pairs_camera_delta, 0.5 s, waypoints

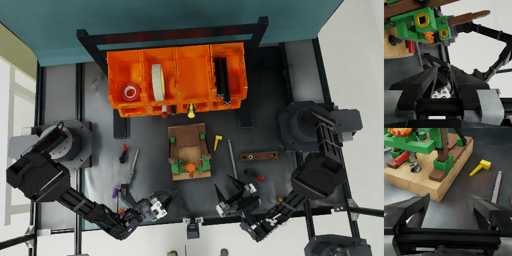R 117 200 958, -52 -72 47, 85 -48 20, 55. L -54 210 862, 81 -53 24, 24 -7 -97, 17. Camera 1043, 0 -22 -98

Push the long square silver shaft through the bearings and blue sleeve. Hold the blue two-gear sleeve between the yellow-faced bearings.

R: position x=+66 y=+31 z=+22 rotation rx=-10.6 ry=+14.2 rz=+19.8 grip=+2 | L: position x=-132 y=+36 z=-49 rotation rx=+23.6 ry=-4.2 rz=+23.7 grip=+38
